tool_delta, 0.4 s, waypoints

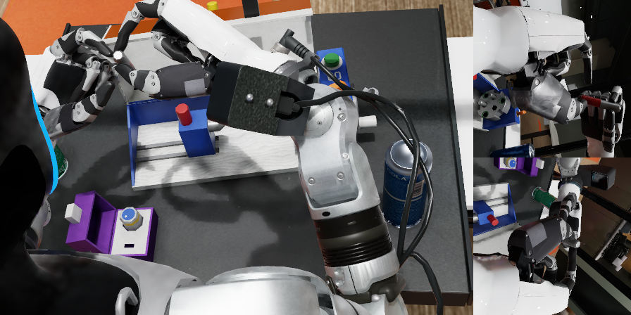R -186 424 428, -97 23 -1, -12 -49 86, 10, tips 10 90 180, 0 116 179, -11 83 117, -28 85 117, -46 87 119. L -208 456 447, 87 -42 -25, -3 48 -88, 26, tips 6 -82 183, -4 -125 180, -16 -83 118, -33 -83 117, -51 -87 118. Camera 740, -13 81 57, 99 16 0

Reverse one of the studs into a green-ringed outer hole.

R504499498499502500490t500500500i500500500m500500500 L500501523498503500506t500500500i500500500r500500500
